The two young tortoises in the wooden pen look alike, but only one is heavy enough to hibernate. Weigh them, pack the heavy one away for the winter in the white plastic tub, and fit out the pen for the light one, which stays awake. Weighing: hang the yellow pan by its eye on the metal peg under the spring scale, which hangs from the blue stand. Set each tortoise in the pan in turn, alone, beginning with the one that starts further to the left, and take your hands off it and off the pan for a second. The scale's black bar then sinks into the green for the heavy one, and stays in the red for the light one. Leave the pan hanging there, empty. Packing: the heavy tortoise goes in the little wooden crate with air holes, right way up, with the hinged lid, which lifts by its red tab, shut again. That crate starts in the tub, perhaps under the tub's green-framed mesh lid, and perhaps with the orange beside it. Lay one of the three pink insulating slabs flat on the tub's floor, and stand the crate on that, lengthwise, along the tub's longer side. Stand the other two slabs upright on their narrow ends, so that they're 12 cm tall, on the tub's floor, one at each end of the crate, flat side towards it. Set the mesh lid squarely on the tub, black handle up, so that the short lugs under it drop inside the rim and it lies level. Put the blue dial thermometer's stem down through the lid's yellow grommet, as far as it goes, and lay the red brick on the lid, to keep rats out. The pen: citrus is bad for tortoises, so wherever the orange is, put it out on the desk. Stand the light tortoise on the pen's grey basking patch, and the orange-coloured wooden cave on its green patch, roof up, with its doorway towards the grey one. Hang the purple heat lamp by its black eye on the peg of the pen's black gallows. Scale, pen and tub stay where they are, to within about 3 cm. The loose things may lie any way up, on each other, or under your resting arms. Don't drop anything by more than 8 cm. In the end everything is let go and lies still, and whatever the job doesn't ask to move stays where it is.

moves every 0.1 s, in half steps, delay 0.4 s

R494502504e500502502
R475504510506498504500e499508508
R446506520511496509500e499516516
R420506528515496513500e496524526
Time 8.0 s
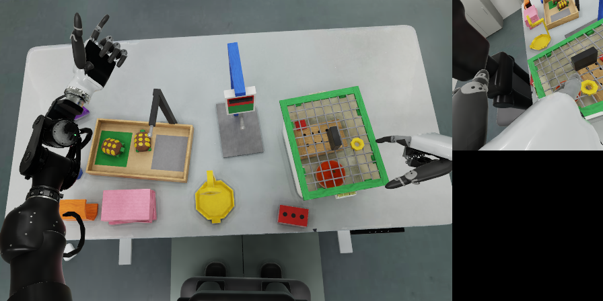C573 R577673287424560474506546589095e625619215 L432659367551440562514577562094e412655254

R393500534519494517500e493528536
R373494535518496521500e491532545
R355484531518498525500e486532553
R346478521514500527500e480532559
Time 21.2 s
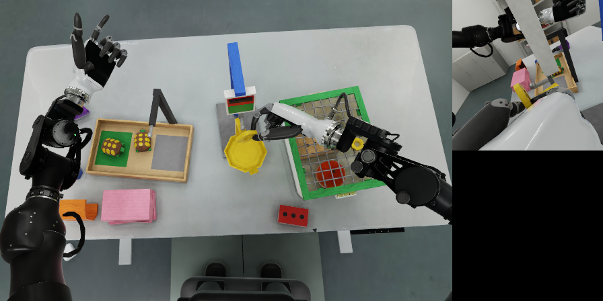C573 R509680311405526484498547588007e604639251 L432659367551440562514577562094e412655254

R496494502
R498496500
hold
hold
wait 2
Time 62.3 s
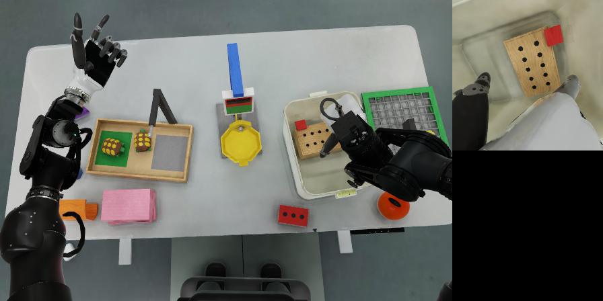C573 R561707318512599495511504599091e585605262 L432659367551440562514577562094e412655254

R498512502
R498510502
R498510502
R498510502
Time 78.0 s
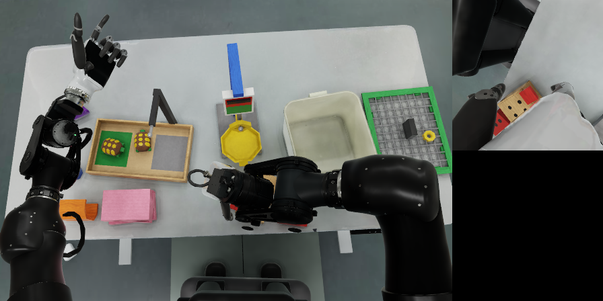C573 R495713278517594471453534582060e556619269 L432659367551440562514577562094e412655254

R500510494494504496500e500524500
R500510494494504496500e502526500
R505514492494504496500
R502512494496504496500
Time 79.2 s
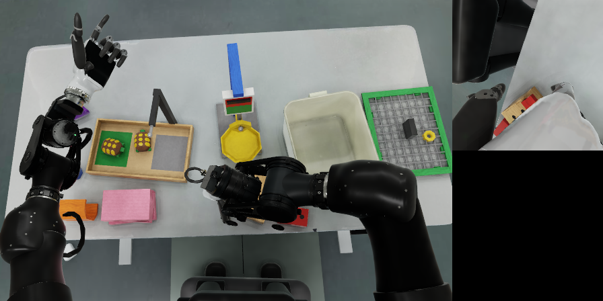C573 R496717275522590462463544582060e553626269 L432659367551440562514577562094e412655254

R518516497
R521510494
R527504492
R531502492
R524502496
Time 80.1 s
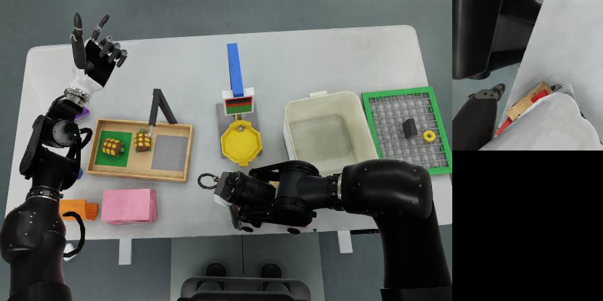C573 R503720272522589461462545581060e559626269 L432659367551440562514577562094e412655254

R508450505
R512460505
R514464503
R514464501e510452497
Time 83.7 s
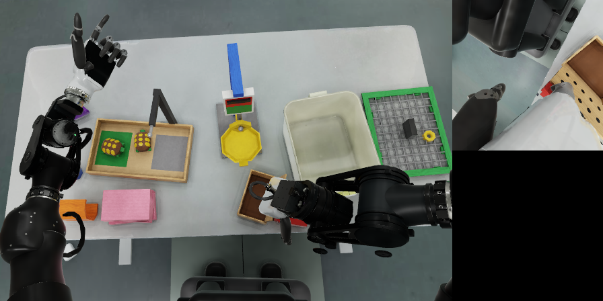C573 R528696263522589461463545581060e581598261 L432659367551440562514577562094e412655254

hold
hold
hold
hold
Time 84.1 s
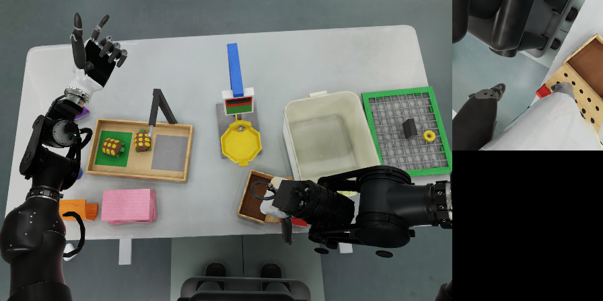C573 R528696263522590461462544581060e581597261 L432659367551440562514577562094e412655254

hold
hold
R484482505
R467466512
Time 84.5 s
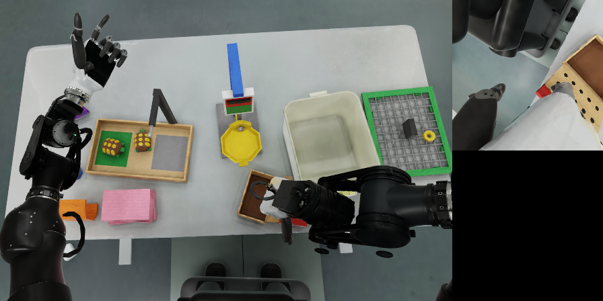C573 R528696263522590461463544581060e580597261 L432659367551440562514577562094e412655254

R475474512
R492492505
hold
hold
hold
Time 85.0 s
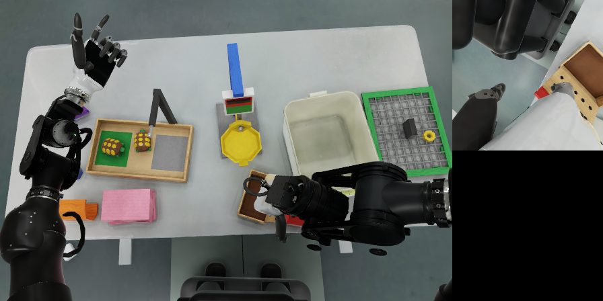C573 R524692265521590461463544582060e578595261 L432659367551440562514577562094e412655254

R505498510502502502500e508498497
R515494535506506506500e525494488
R533486567511514513500e548488476
R554476588517520517500e569484461
R577470598518520521500e582484448
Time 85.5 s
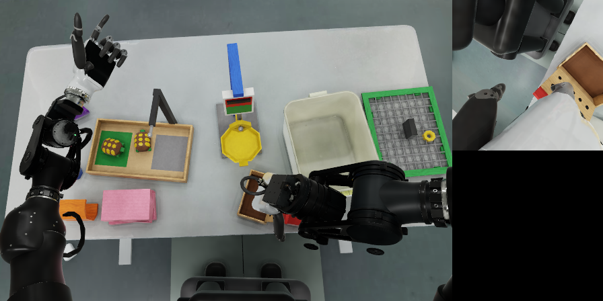C573 R524692265521590461462544582060e580594260 L432659367551440562514577562094e412655254

R597466594518518521500e589488436
R612466581519518519500e590494426
R618472557517514517500e584502422
R614480533513510515500e574508423
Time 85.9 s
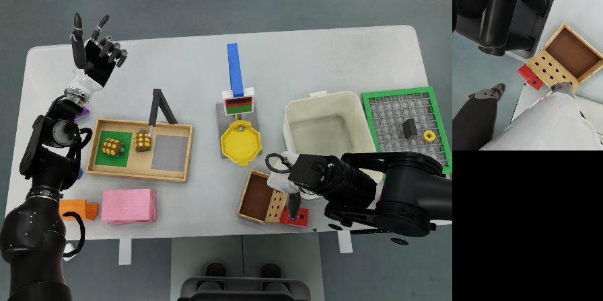C573 R535689280509594468466533588060e590593253 L432659367551440562514577562094e412655254

R599488511509508513500e559510430
R578494500507506509500e544512443
R546496499506504506500e527510464
R518496501e511504485
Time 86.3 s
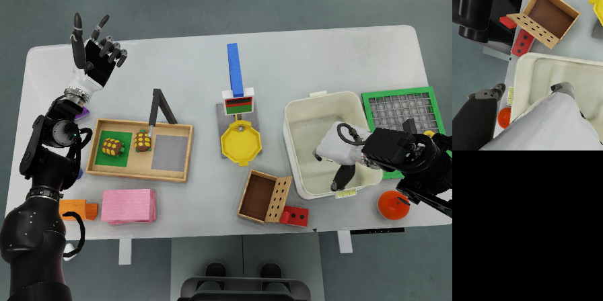C573 R558685291496597478470520593060e605592241 L432659367551440562514577562094e412655254

R504498502
hold
hold
hold
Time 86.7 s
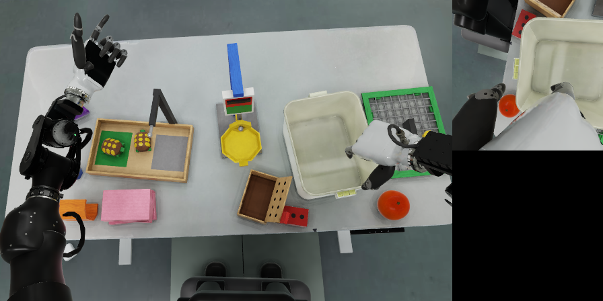C573 R568684291491598481472516595060e612593232 L432659367551440562514577562094e412655254

L504502500500502504500e498498500
L514506497499504516500e492494499
L529514494499508534500e484486499
L535526487500514550500e478478498
L535540483499516564500e472472498
L528552474498518574500e466466493
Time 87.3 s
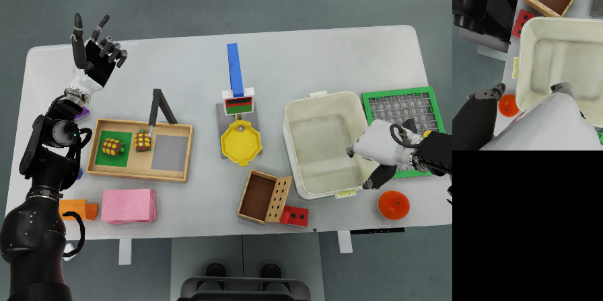C573 R568684291491598481472516595060e612593232 L433660367555443561511578562094e411654254

L515568465500520582500e463462491
L495584456501522588500e461458489
L476594446501526590500e461456485
L455598434501528590500e461454483
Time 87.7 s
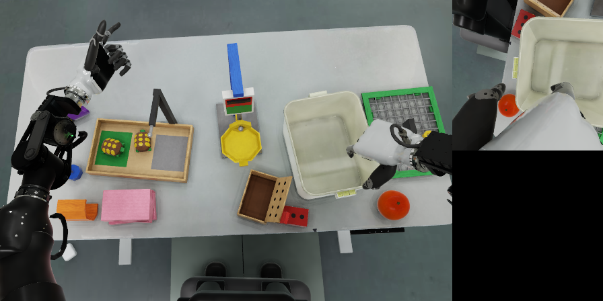C573 R568684291491598481472515595060e612593232 L441669363580475554484577561094e407649253

L437600427501528588500e461454479
L424596418500532582500e464454475
L416588412496532574500e468456476
L413578409495532566500e470460474
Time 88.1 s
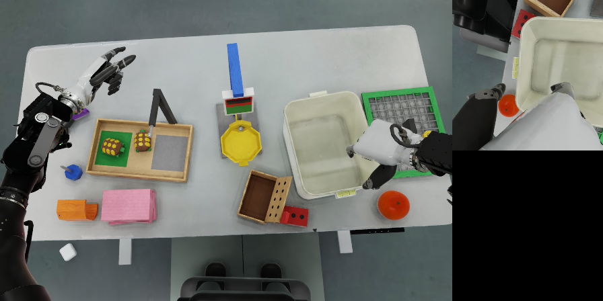C573 R568684291491598481472515595060e612593232 L438689351587531538451555568094e399641250

L418566410494530556500e474464474
L426554416495528546500e480468476
L439542427493524536500e483474481
L456528445494516524500e489482485
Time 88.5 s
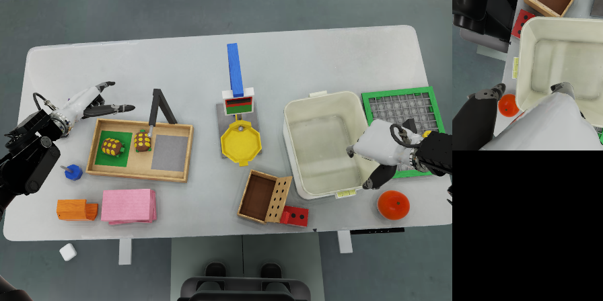C573 R568684291491598481472515595060e612593232 L422709333564575518446526580094e393633246

L474514466497510512500e493488489
L489504487500504506500e496494496
hold
hold
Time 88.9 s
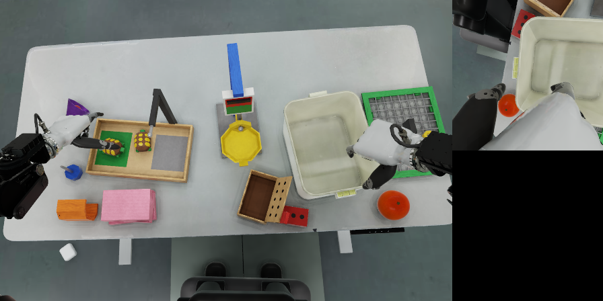C573 R568684291491598481472515595060e612593232 L410718318544590505455517588094e390628242

hold
hold
hold
hold
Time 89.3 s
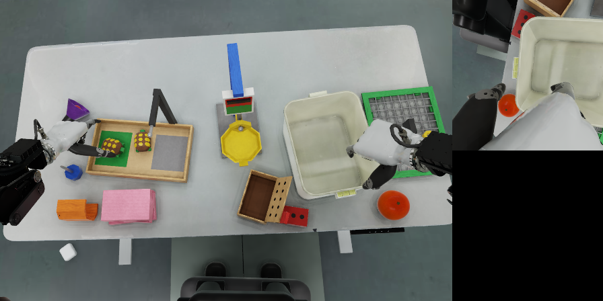C573 R568684291491598481472515595060e612593232 L408719317542591504456516588094e389627241

hold
L500500500500500500476
L500500500500500500476
L500500500500500500490
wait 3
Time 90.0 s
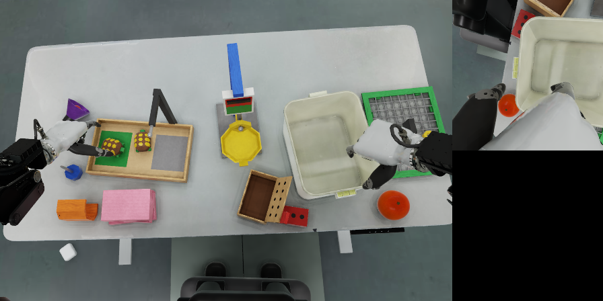C573 R568684291491598481472515595060e612593232 L408719317542591504456516588069e389627241

hold
L508512501
L514522501
L516528497498498498500
L512524497
L510520499
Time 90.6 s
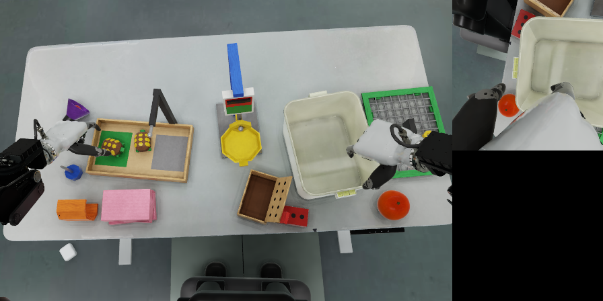C573 R568684291491598481472515595060e612593232 L408719317541591505456515588069e389627241

L510516501
L508516501
L508516501
L508516499
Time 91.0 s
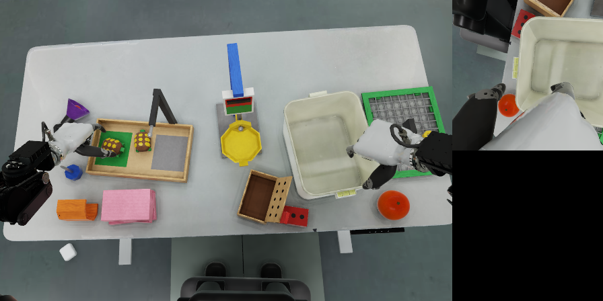C573 R568684291491598481472515595060e612593232 L411723317542591505455516588069e390630243

L506512498
L502506498500500500468
L502502500500498500468
L500502500498498500486
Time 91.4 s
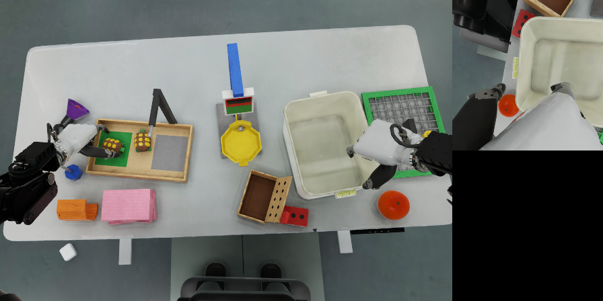C573 R568684291491598481472515595060e612593232 L412726317542591505455516588069e391631244

L502502498498500500495
L502502498500500500495
L502502500500500500495
L500502498500500500505
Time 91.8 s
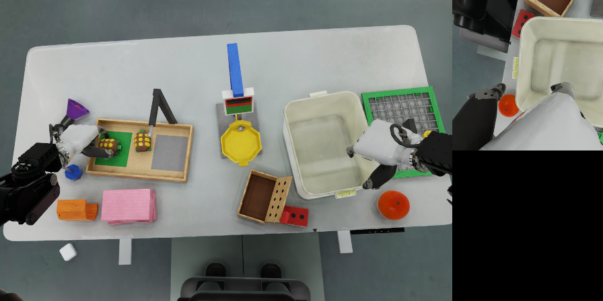C573 R568684291491598481472516595060e612593232 L412727317542591505455516588045e391632244

hold
hold
hold
L507476492498500496490
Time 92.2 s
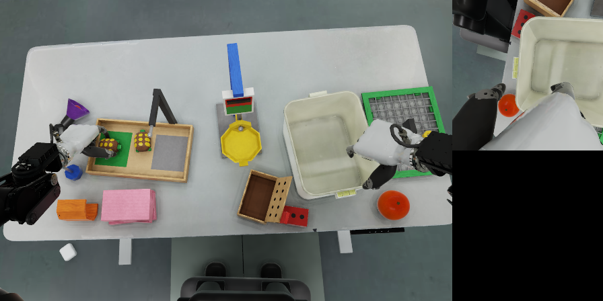C573 R568684291491598481472516595060e612593232 L413726317542591505455516588045e391631243

L515452487497500492490
L533434486497496488490
L550434480495494486490
L560448476493498487490
L558460480495498490490
L562470481496498494490
L564476479496498496490
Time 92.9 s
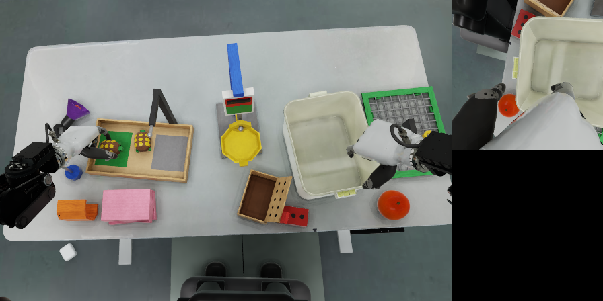C573 R568684291491598481472515595060e612593232 L419717312548588501455524586045e389626240

L568482477496500496490
L566484477
L566488473500500498490
L567488469
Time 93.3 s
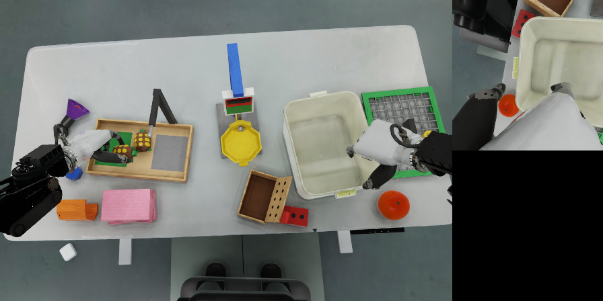C573 R568684291491598481472515595060e612593232 L431712307552585498454530584044e387622239

L565488465
L565486465
L565486465
L565486465502502500490
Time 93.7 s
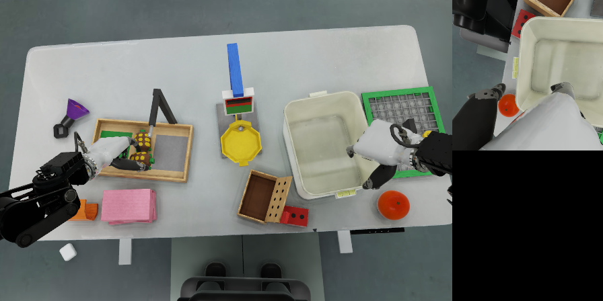C573 R568684291491598481472516595060e612593232 L443711301553585497454531583044e388622240

L568484473
L572482481502502502490
L574482500500500502490e563464571
L575484512498500502490e586442581
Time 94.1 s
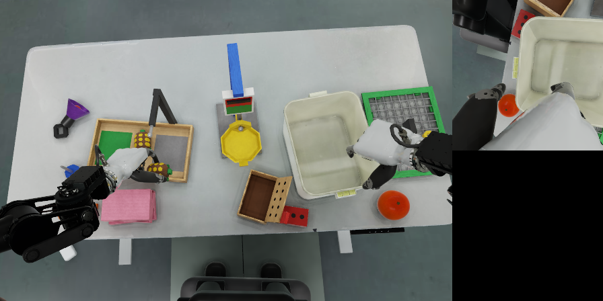C573 R568684291491598481472515595060e612593232 L455709293552585497454531583044e391622243

L570480535502500502490
L567484541
L563490543502498500490e573482544
L563490545504498500490e575482538
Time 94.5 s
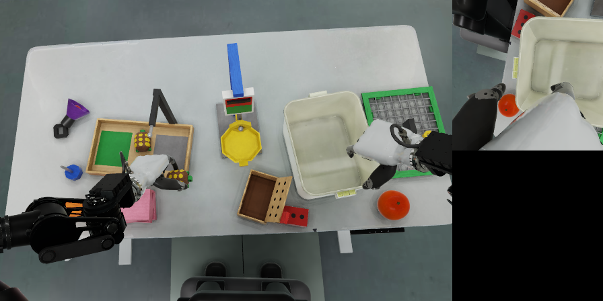C573 R568684291491598481472516595060e612593232 L468707292551586496452532581044e400620253

L563492547508500501490
L561496545508498499490
L538496525
L533498520502498498490e545484511
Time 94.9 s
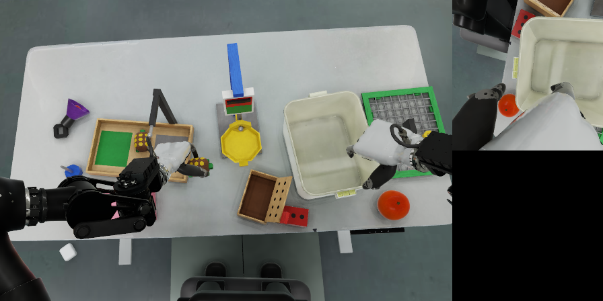C573 R568684291491598481472515595060e612593232 L481705300550586498450531581044e414615262

L534500527504498496490e553480512
L538494531508500499490
L521496518
L519496515504500498490
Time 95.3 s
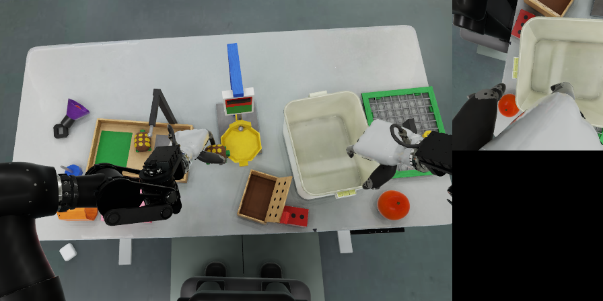C573 R568684291491598481472516595060e612593232 L489705306551586501449530580044e424615267

L519496515e536484503
L521498514504498498490e542480503
L515494515
L515496511
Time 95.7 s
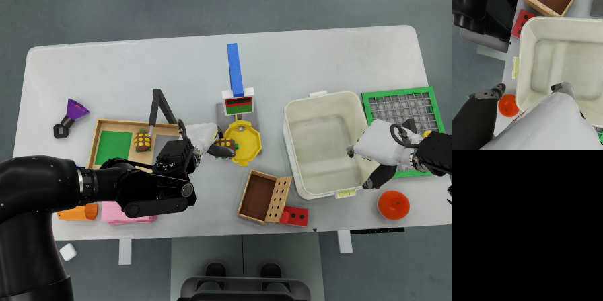C573 R568684291491598481472515595060e612593232 L494705310552585504449527582044e431613268

L513498511
L515498511502500498490e526490500
L513498509e528488500
L507496509
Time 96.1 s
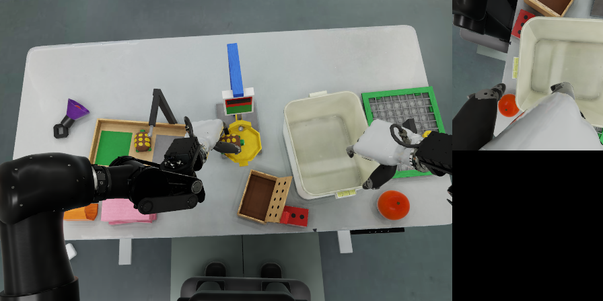C573 R568684291491598481472515595060e612593232 L497705312552585506448526582044e437612269

L504496506
L500496504
L500496502
hold
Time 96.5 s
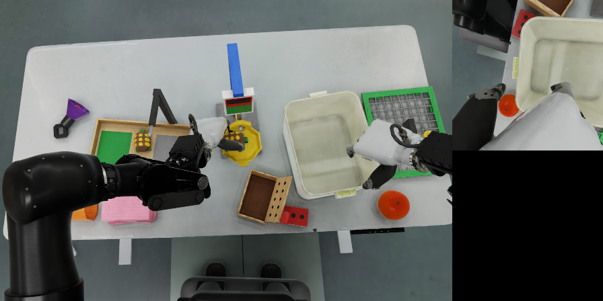C573 R568684291491598481472516595060e612593232 L500705314553585506449526582044e440611269

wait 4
L495492492498498498490
L489484483494496496490
L501486490495488490490
L512494499495482484490
L518504501499486486490e514508503
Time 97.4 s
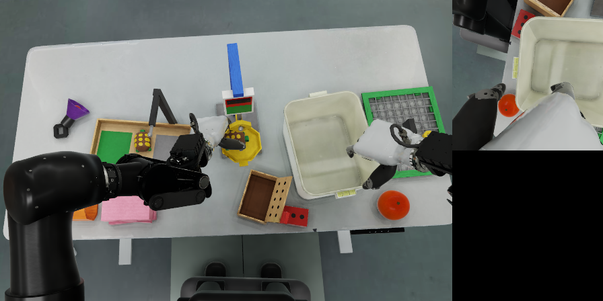C573 R568684291491598481472515595060e612593232 L499704313553585506448526581044e440610269

L514506505505490492490e522504502
L513504509508494497490
L514504507506494496490
L514506505504494496490
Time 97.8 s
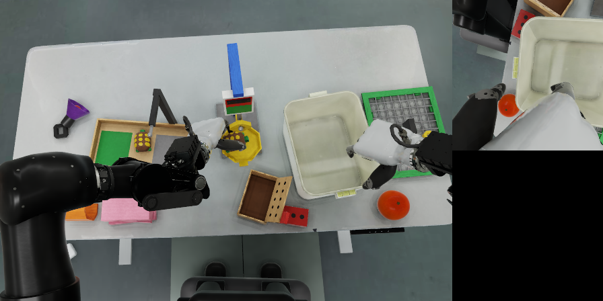C573 R568684291491598481472515595060e612593232 L500703312560579510443534575044e438610268

L516504505504494494490
L512504503
L506504498
Le508496499
